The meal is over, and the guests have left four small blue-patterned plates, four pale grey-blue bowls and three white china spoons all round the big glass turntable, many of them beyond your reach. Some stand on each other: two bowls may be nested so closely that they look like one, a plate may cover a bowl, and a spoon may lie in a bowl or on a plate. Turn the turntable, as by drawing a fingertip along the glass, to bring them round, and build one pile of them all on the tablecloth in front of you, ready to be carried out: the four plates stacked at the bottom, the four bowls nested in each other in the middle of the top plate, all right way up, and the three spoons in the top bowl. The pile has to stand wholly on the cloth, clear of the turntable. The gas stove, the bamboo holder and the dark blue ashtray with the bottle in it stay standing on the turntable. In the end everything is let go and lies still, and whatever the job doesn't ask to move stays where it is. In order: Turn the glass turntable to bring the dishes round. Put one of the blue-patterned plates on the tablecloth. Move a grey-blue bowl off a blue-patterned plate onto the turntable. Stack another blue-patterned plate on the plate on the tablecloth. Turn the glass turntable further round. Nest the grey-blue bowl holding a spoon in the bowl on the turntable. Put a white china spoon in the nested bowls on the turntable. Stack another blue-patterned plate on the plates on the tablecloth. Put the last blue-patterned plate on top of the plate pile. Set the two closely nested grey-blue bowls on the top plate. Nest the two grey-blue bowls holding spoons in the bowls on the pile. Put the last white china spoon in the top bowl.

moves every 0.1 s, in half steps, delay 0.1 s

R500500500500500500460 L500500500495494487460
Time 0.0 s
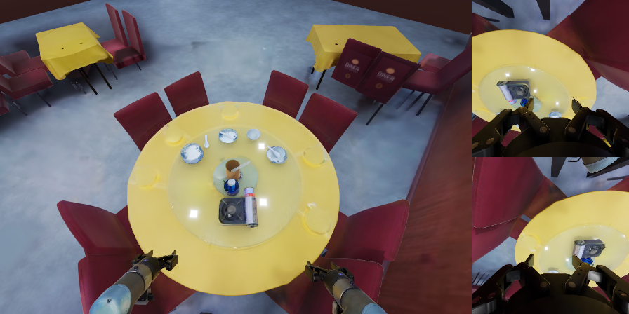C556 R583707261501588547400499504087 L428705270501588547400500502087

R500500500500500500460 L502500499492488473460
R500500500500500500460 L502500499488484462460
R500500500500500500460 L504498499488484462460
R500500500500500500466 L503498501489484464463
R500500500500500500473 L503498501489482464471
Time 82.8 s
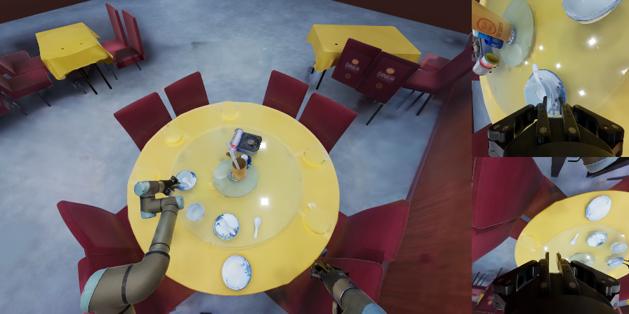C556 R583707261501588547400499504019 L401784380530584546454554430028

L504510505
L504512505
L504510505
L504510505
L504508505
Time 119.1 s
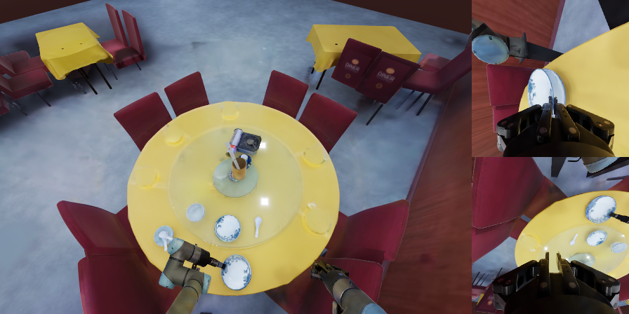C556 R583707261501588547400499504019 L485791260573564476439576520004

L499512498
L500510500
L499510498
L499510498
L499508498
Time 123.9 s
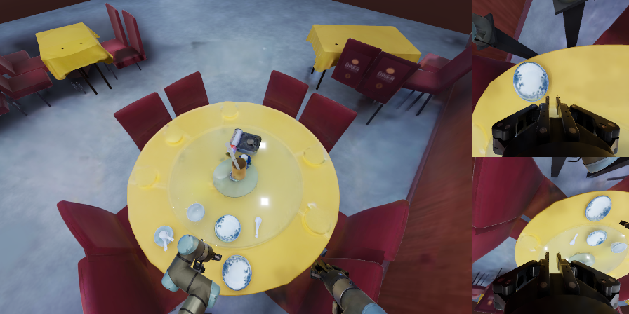C556 R583707261501588547400499504019 L475777272533594492408533521017

L487548645493460441500
L459548643495460440500
L440546622500466447500
L435538590503472456500
L452526554503482473500
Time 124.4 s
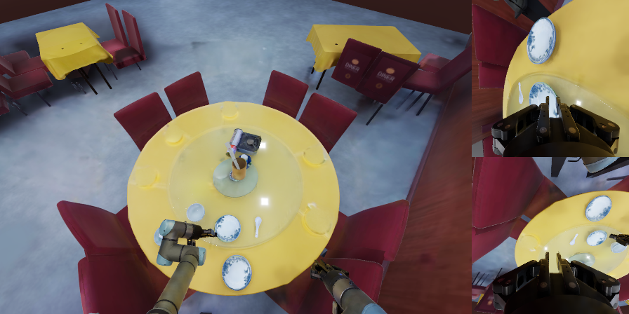C556 R583707261501588547400499504019 L467788304572569506432573494017

L476512522502492487500
L494504507
hold
hold
hold
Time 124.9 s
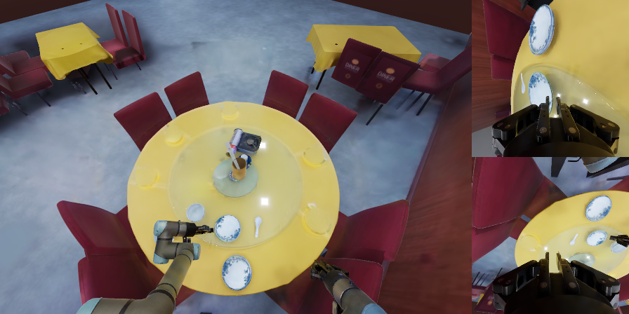C556 R583707261501588547400499504019 L464790307576564509436577492017

hold
L504504505
L510506509
L515508512
L512508510
L512508509
L510508505
L511508502
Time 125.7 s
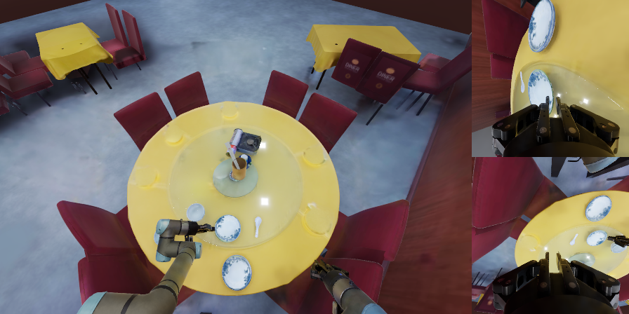C556 R583707261501588547400499504019 L467791309576564509436577492017

L509508501
L509510501
L508508499
L508508499
L506506500
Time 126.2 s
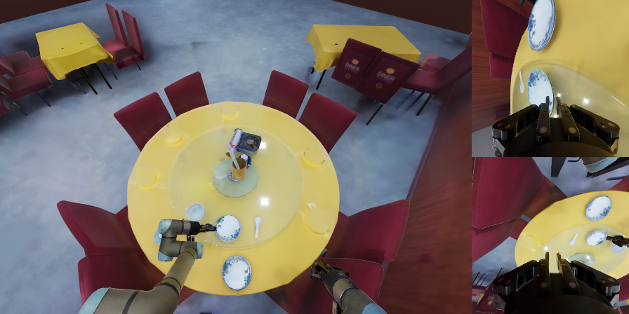C556 R583707261501588547400499504019 L468793309576564510436577492017

L506506500
L504506499
L504504499
L504506499
L506506498
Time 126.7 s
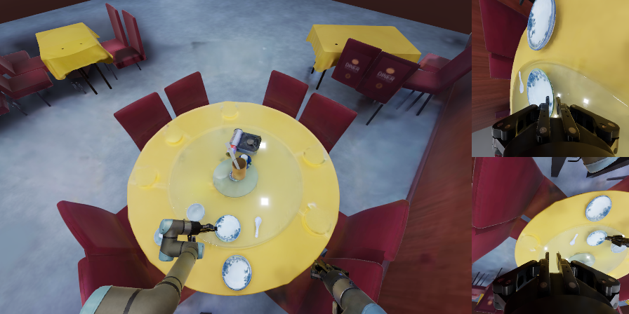C556 R583707261501588547400499504019 L469794310576564510436577492017

L506506498
L506504498
L504504501
L504506501
L504506499
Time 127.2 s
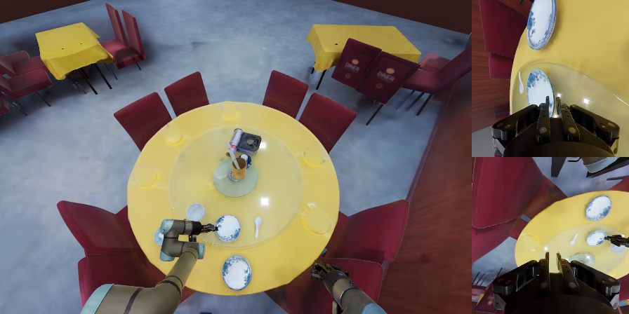C556 R583707261501588547400499504019 L470795310576564509436577492017

L506504500
L504504499
L504504499
hold
hold
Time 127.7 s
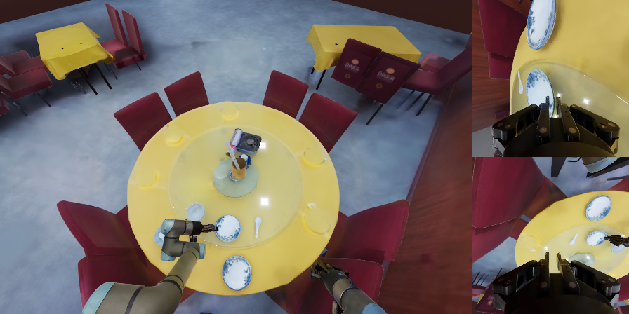C556 R583707261501588547400499504019 L471795310576564510436577492017

hold
hold
L499500498498500501482
L500500500498500501482
L500500500500500500483
L501498502502500499494
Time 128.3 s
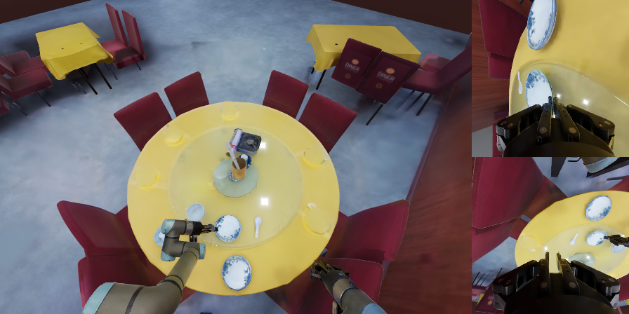C556 R583707261501588547400499504019 L471795309576564509436576492005

L500498500500500500494
L500500500498500501495
hold
hold
hold
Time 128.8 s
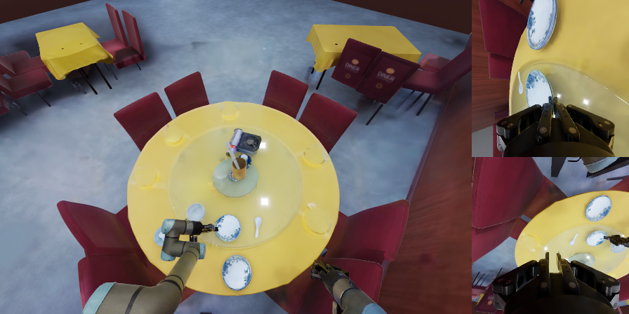C556 R583707261501588547400499504019 L471795310576564509436577492005

hold
L498488501
L498476501
L498442501
L501416502
L499432503
L499468503
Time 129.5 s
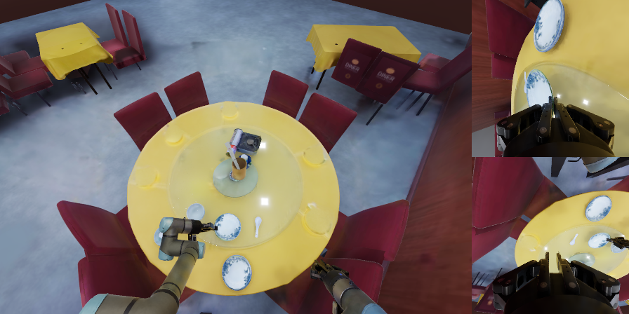C556 R583707261501588547400499504019 L471784309576565509436576491005

hold
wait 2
L513500472503506501495
L540506400501524504495
L567514310503548508495
L571520251501564508495
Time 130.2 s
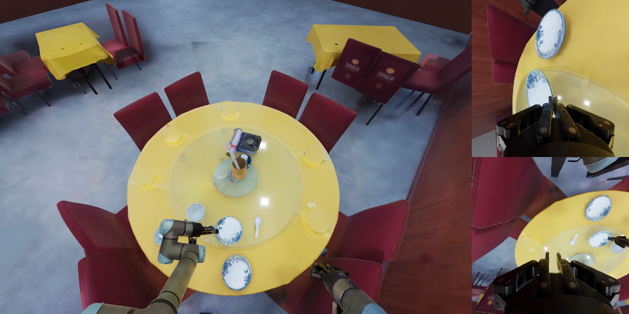C556 R583707261501588547400499504019 L477785294575566499434575500005

L552522251502562506495
L525518318499544504495
L508510412501522502495
L501502478500506500495
hold
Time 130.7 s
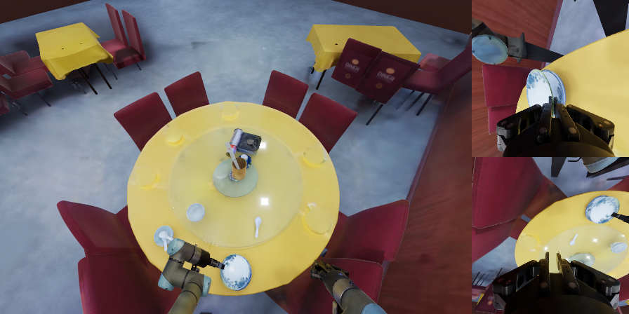C556 R583707261501588547400499504019 L484788259569568477435573521005

hold
hold
hold
L506506498
L508510497
L511512496
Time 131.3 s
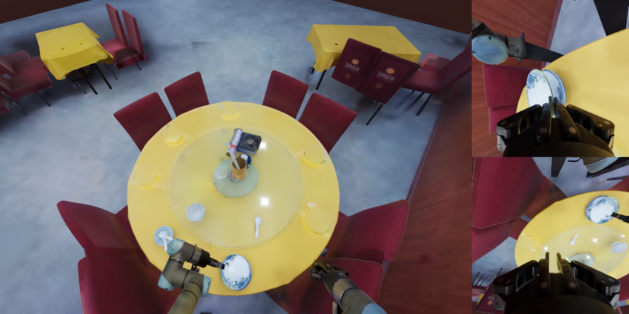C556 R583707261501588547400499504019 L484789259570568478435573521005

L506508498
L504508499
L500510500
L500510500
L500510500
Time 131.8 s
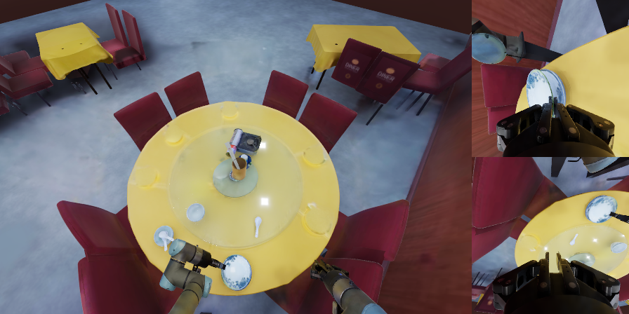C556 R583707261501588547400499504019 L485790259570568478435573521005

L499508498
L499510498
L499508498
L500508500
L500506500
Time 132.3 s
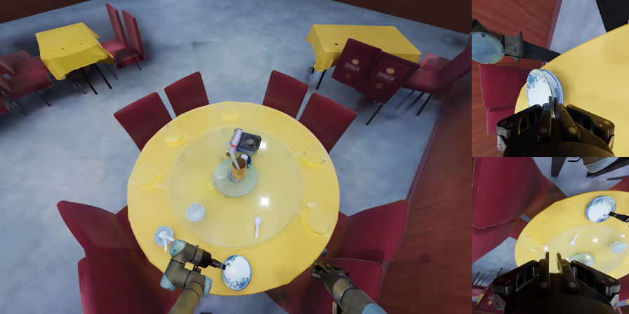C556 R583707261501588547400499504019 L485792259570568477435573521005

L500506500
L500506500
L500506500
L500506500
L499506498
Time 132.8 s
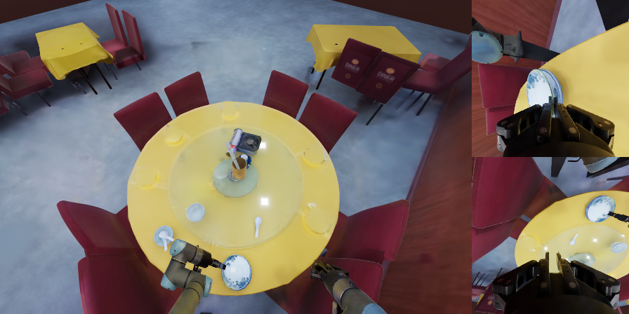C556 R583707261501588547400499504019 L485794259570568477435573521005

L499506498
L499506498
L500506500
L500504500
hold
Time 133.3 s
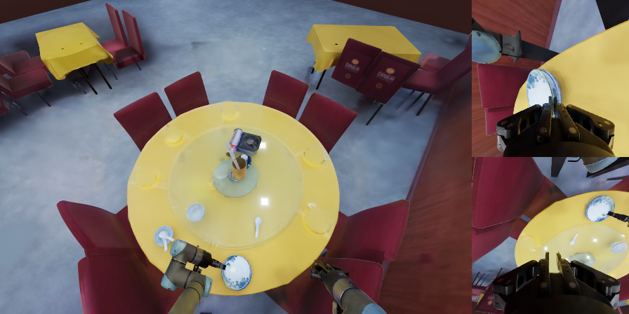C556 R583707261501588547400499504019 L485795259570568477435573521005

hold
hold
hold
L500500500501500502514
L500500500501500502513
L502500499505500513513
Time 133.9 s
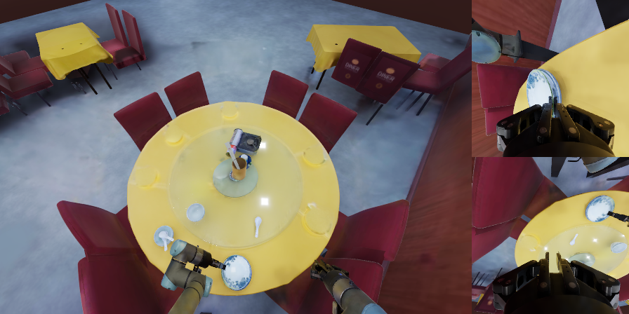C556 R583707261501588547400499504019 L485795259569568478435573521010

L501504497508500527500
L501504497512500538500
L499506498512500538500
L499506498512500538500
L499506498512500538500
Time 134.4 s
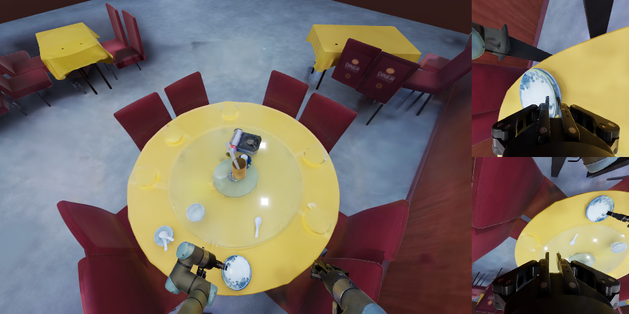C556 R583707261501588547400499504019 L486795259551585484420553526017

L499504498512500538500
L500502500511500536500
L500502500511500536500
L503500501513500536500
L499484503508500523500
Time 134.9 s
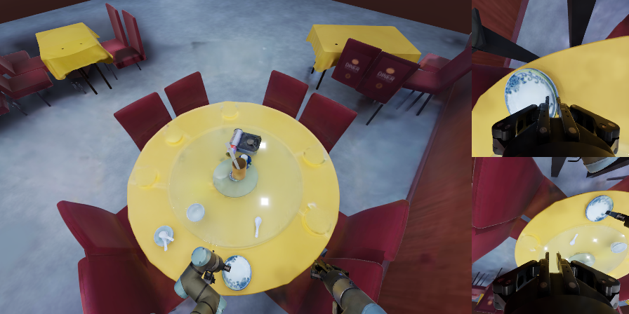C556 R583707261501588547400499504019 L485796259526596491409528530018

L495466504503500509500
L468432512
L447408519
L429392526
L430392525
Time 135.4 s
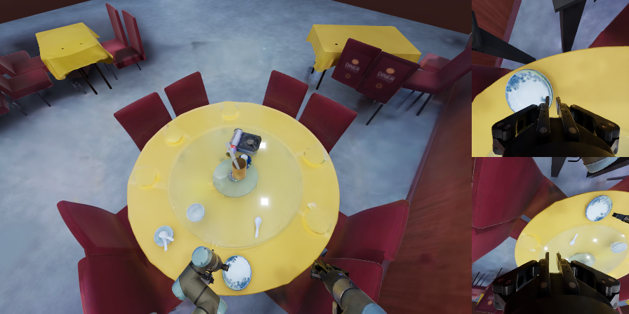C556 R583707261501588547400499504019 L477782261519598493407520530018

L454432515
L481468507
hold
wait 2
L497500516501492497500
L488502555504472492500
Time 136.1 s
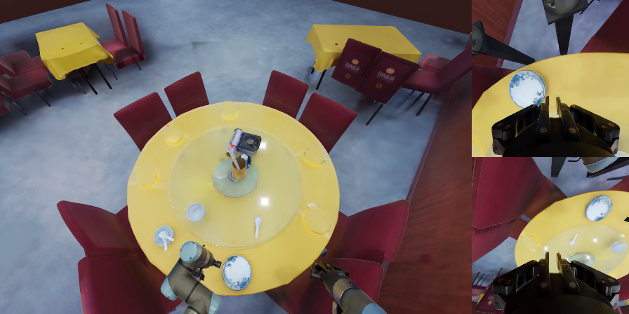C556 R583707261501588547400499504019 L472773264520598494407521530018

L469506614505442483500
L440510662506418476500
L401516694506402470500
L360522700509396467500
L329528684509398467500
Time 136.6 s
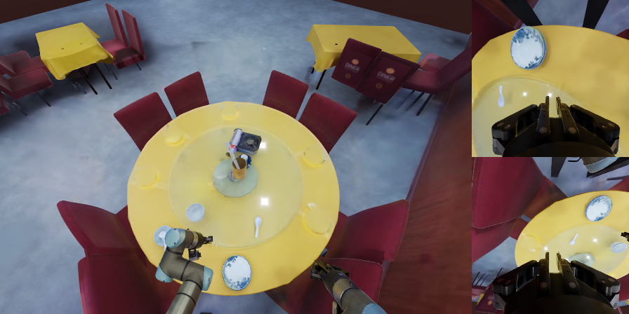C556 R583707261501588547400499504019 L456776298535592516412538473018

L319530651510410469500
L337526608509430473500
L387520565506456483500
L448510526504480492500
L488502507
